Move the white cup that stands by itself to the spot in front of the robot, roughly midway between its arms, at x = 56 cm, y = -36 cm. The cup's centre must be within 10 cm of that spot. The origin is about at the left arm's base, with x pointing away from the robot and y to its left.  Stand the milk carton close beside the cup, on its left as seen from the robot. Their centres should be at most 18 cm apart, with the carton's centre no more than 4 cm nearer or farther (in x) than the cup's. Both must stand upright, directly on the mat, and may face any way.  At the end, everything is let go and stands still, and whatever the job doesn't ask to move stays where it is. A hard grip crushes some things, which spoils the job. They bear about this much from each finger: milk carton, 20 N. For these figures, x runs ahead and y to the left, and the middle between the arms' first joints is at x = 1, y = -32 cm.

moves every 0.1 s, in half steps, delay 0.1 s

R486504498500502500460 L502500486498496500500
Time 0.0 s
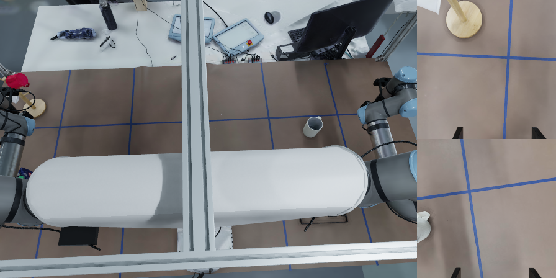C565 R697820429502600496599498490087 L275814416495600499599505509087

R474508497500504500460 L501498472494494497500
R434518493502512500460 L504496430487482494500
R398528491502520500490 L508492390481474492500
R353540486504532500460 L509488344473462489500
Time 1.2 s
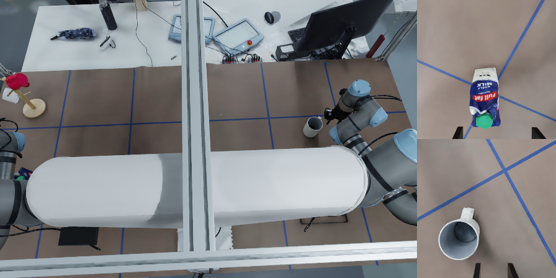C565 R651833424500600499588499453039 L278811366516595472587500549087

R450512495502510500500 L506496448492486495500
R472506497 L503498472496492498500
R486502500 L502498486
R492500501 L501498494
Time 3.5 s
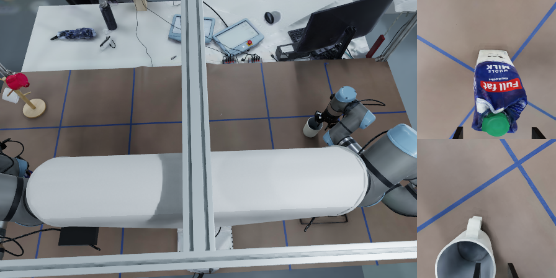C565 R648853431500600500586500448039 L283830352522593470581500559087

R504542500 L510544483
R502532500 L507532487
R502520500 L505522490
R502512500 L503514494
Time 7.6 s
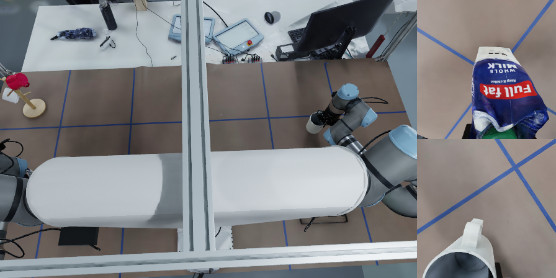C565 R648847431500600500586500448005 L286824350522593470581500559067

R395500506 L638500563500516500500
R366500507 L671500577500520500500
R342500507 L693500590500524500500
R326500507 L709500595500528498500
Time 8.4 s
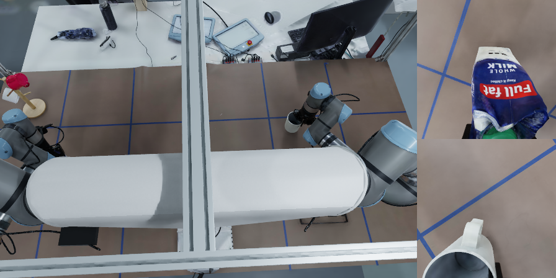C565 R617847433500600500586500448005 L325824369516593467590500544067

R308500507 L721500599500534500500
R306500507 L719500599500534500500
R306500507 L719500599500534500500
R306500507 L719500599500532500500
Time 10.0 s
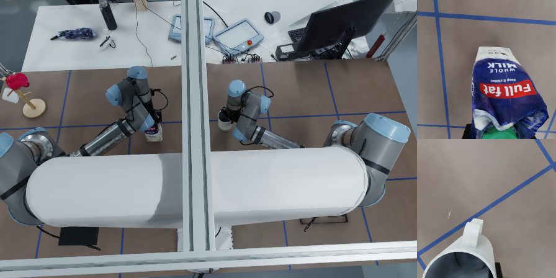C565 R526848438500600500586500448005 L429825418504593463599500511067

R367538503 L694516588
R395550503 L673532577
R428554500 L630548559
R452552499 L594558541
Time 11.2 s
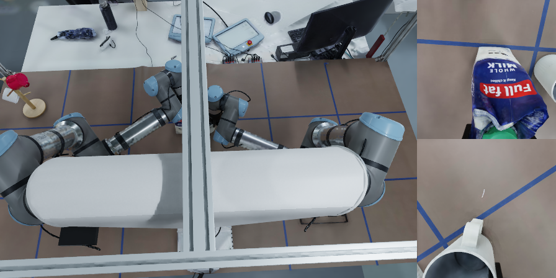C565 R505859439500600500586500448005 L462836433504593463599500511067

R496500498
hold
hold
hold
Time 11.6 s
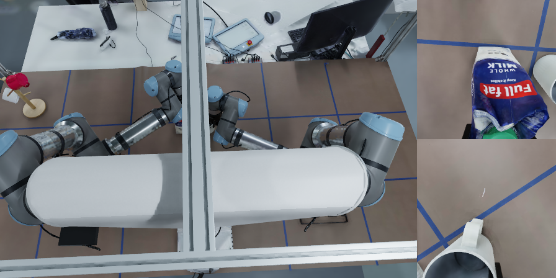C565 R504859438500600500586500449005 L462836433504593463599500511067

hold
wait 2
R502500500500500500534 L500500500500500500520
R502502500500500500534 L500500500500500500520
R500502500500500500535 L500500500500500500520
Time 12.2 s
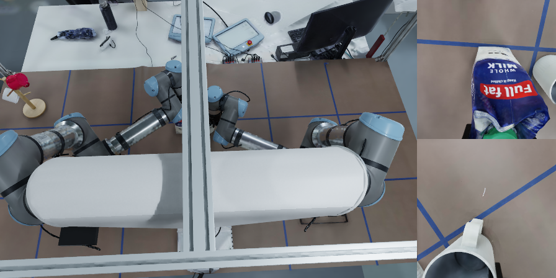C565 R504859438500600500586500449005 L462836433503593463599501511067

R500502502500500500534 L500500500500500500520
R500496502500500500528 L500494502500500500508
R500492500500500500514 L500490504
R500478500 L499474510
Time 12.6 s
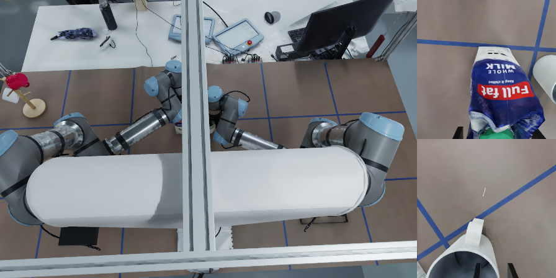C565 R504859438500600500586500449039 L462836433503593463599501511087

R500462500 L498456518
R498436498 L497428530
R496414496 L496404538
R488394483 L497380546
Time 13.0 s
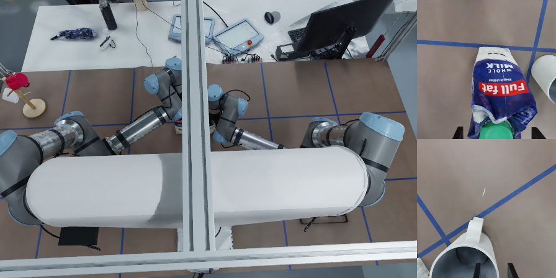C565 R504856438501600500586500449039 L462833434503593462599501510087

R481382472 L497364550
R474386461 L495362548
R471394455 L495364546
R474416459 L496388538
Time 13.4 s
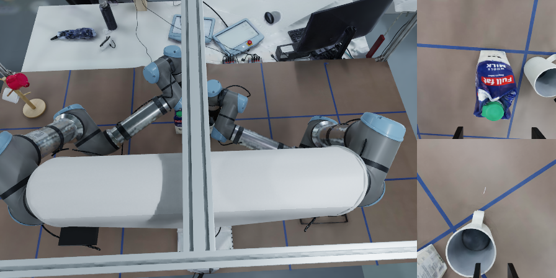C565 R502842435501600500586500449039 L461818440503593462599501510087

R480436466 L497412530
R487460474 L498440520
R492476485 L496464514
R495486491 L497480508
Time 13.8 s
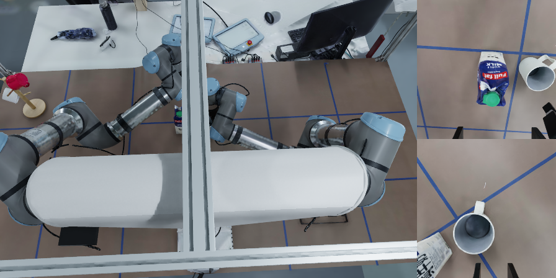C565 R500834431500600500586500449039 L461807443503593462599501510087

R496494496 L497488506
R496496498 L500492504
L500496504
hold
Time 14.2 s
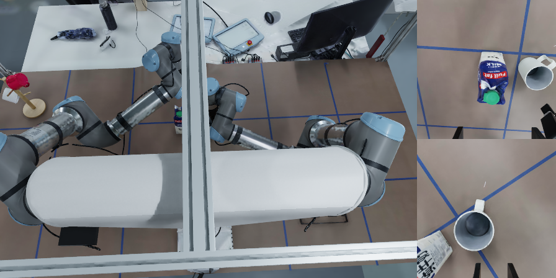C565 R499833430500600500586500449039 L461805444503593463599501510087

hold
hold
hold
hold
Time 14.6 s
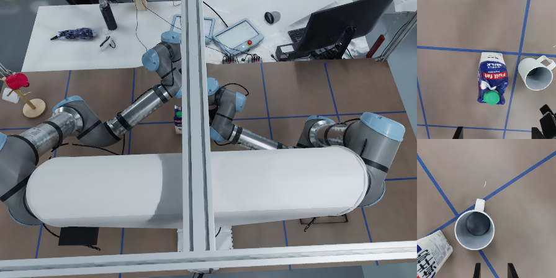C565 R499832430500600500586500449039 L461804444503593463599501511087

hold
hold
hold
hold
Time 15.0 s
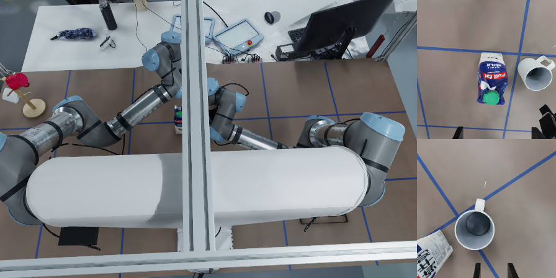C565 R499832430500600500586500449039 L461804444503593463599501511087

hold
hold
hold
hold
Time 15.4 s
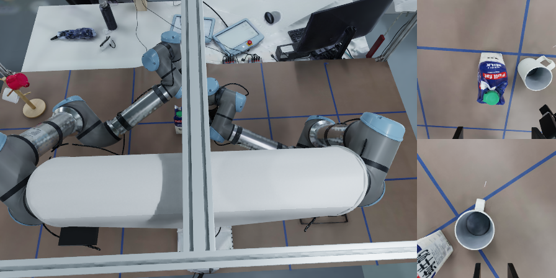C565 R499832430500600500586500449039 L461804444503593463599501511087

done
